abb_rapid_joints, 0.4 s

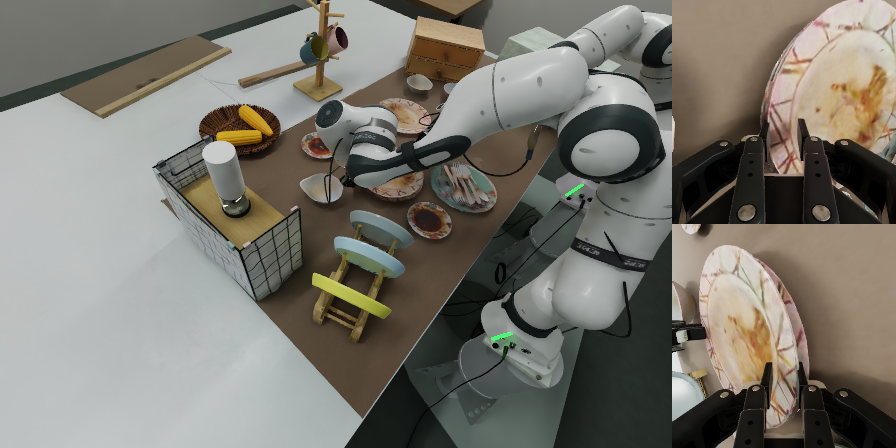R joints 26 33 20 -105 58 165 2, 526 170 43, 16 66 -74, -18 -72 -68, 24. L joints -4 22 12 -108 -34 112 42, 577 371 39, -12 -49 -86, -21 -84 51, 28. Camera 263 988 723, 31 -50 -81, -74 -66 11
T_ROB_R: MoveAbsJ [26.2,33.0,19.8,-104.5,57.8,165.4,1.8], vmax, fine, tool0;
T_ROB_R: g_MoveTo 24.4;
T_ROB_L: MoveAbsJ [-4.0,22.0,11.8,-108.2,-34.4,112.0,42.1], vmax, fine, tool0;
T_ROB_L: g_MoveTo 28.1;

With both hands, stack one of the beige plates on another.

T_ROB_R: MoveAbsJ [25.6,30.9,19.9,-107.2,58.3,165.3,1.3], vmax, fine, tool0;
T_ROB_R: g_MoveTo 29.9;
T_ROB_L: MoveAbsJ [-3.4,22.2,12.4,-107.2,-33.7,110.6,42.0], vmax, fine, tool0;
T_ROB_L: g_MoveTo 29.5;
